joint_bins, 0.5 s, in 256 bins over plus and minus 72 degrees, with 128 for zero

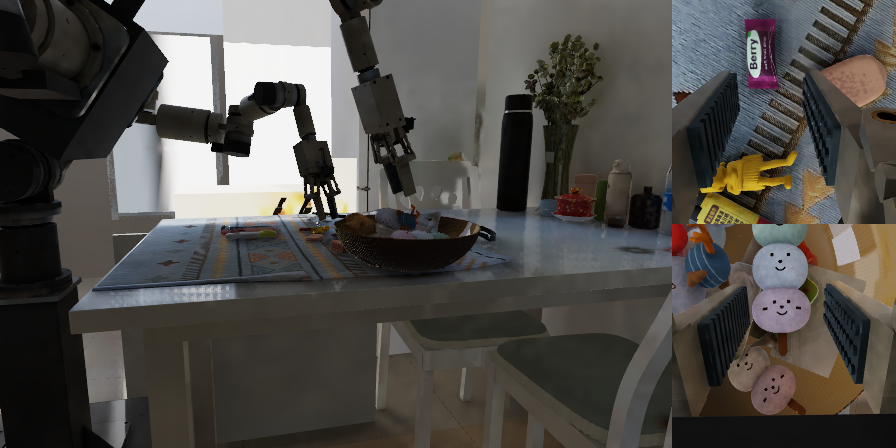R joints 47 83 135 52 -61 50 31, 548 -259 149, 34 3 -94, 9 -100 0, 36. L joints -27 101 -11 -58 -75 74 -7, 484 62 56, 18 -33 -93, -87 -49 1, 31. Camera 273 -960 214, 22 96 -17, 98 -22 0

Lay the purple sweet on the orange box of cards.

128 128 128 128 128 128 128 121 129 128 127 127 132 126 123 106
